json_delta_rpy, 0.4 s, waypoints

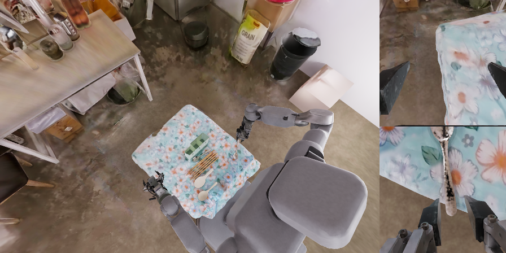R 256 -383 52, -14 27 -95, 89 45 0, 31. L 535 228 151, 80 -9 -59, -14 -99 -4, 88. Camera 216 200 1392, 26 -29 -92, -74 -67 0

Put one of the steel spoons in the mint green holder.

{"right": {"position": {"x": -5.7, "y": 7.5, "z": -31.0}, "rotation": {"roll": -0.1, "pitch": 0.1, "yaw": 0.0}}}
